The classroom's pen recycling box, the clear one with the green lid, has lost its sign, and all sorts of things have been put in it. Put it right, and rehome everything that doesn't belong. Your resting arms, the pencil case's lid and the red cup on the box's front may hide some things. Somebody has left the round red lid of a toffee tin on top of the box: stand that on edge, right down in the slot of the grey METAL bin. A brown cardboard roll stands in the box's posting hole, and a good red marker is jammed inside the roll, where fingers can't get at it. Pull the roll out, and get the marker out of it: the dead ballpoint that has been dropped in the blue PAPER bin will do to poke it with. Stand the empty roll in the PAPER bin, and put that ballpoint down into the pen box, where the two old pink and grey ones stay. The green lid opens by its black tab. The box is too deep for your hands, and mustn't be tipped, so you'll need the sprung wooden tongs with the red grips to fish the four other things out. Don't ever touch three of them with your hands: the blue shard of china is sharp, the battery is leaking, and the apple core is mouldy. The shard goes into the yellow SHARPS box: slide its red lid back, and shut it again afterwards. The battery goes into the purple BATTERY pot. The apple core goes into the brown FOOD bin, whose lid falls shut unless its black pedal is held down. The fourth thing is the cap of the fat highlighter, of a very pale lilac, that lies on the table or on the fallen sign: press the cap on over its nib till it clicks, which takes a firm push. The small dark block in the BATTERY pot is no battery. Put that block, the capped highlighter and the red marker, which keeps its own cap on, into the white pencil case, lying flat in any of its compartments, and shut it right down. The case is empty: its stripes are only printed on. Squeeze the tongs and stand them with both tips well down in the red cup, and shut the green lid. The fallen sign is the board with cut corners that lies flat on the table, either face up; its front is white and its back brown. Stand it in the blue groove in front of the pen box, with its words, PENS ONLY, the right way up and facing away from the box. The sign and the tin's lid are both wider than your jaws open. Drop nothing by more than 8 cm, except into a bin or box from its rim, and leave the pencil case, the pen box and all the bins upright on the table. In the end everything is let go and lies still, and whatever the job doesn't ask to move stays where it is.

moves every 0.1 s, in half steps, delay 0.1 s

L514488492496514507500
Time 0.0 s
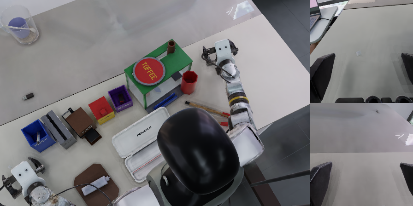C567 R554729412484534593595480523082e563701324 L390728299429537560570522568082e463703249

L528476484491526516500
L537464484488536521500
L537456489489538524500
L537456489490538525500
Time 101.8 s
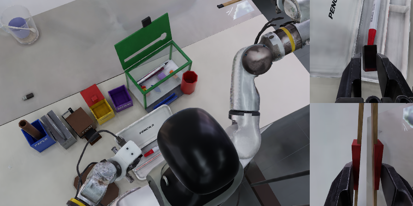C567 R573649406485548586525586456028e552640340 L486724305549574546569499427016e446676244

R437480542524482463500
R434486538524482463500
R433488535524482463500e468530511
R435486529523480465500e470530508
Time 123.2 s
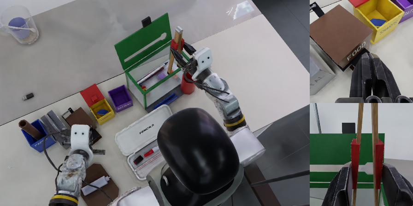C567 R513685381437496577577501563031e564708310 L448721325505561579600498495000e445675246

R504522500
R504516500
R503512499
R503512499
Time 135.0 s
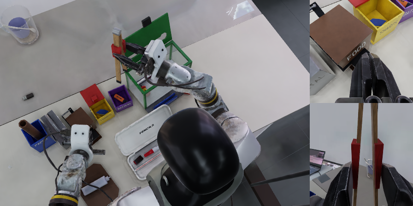C567 R474655360410490541542501591030e542694334 L448721325505561579600498495000e445675246

R567472552505516499500
R547480539504512500500
R549482540504514500500
R557484549505518499500
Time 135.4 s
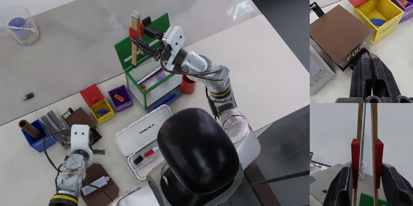C567 R484650367413489548548496587030e548691337 L448721325505561579600498495000e445675246

R569484561506522497500
R550490545504516498500
R554490547503520499500
R562494552505526499500
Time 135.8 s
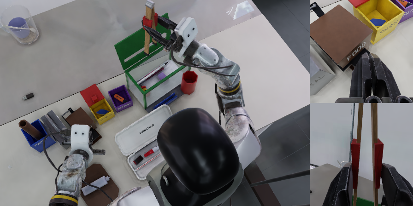C567 R493647374417488555556491582030e554689338 L448721325505561579600498495000e445675246

R571494557505532499500
R539514525497534501500
R507536495490536501500
R479550469486528501500
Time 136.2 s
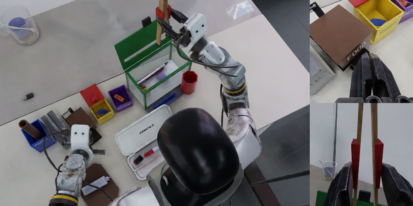C567 R501648380428488569570490571030e555690337 L448721325505561579600498495000e445675246

R461552459487518499500
R456546456487512499500
R469534470490508497500
R473542475493508496500e496518484
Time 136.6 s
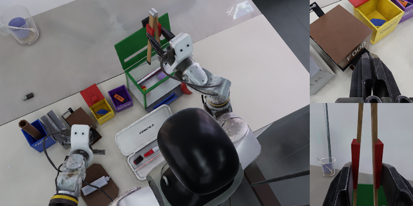C567 R495656372436492577577497564030e545696333 L448721325505561579600498495000e445675246

R472558477492508498500e513528473
R463568467491504499500
R474572478
R484574488
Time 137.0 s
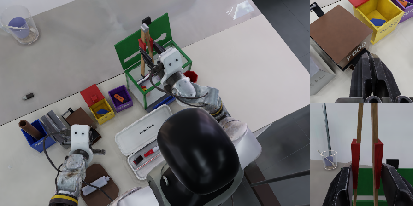C567 R490666368439497579579500561030e545700328 L448721325505561579600498495000e445675246

R489570496
R490542497
R494536499
R496538500
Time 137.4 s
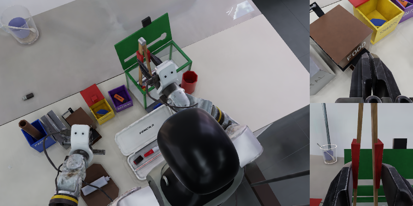C567 R488677366440497580580500560030e552705321 L448721325505561579600498495000e445675246

R497540501
R497532501
R499528502
R502524501
